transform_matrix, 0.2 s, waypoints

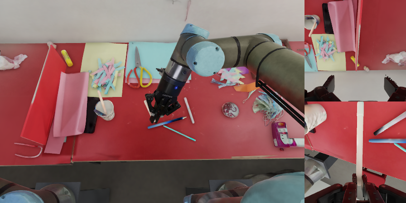R 278 -39 134, -58 37 -72, -5 -90 -43, 10. L 372 380 406, 45 1 -89, 1 100 1, 87. Camera 70 -22 754, 41 -1 -91, -2 -100 1
right matrix: 0.813 -0.047 -0.580 0.278 0.215 -0.902 0.375 -0.039 -0.541 -0.430 -0.723 0.134; gripper: 0.010
left matrix: -0.894 0.012 0.449 0.372 0.017 1.000 0.007 0.380 -0.449 0.014 -0.894 0.406; gripper: 0.087

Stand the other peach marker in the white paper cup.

right matrix: 0.674 -0.212 -0.707 0.284 0.193 -0.874 0.445 0.009 -0.713 -0.437 -0.549 0.175; gripper: 0.000
